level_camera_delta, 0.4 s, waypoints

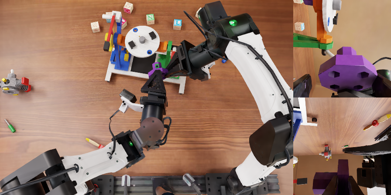R 57 655 278, -72 67 -16, 14 -8 -99, 12. L 28 663 261, 15 4 99, -10 -99 6, 69. Camera 886, -1 95 30, 100 1 0

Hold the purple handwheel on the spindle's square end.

R500500500500500500488 L494499480500498500501
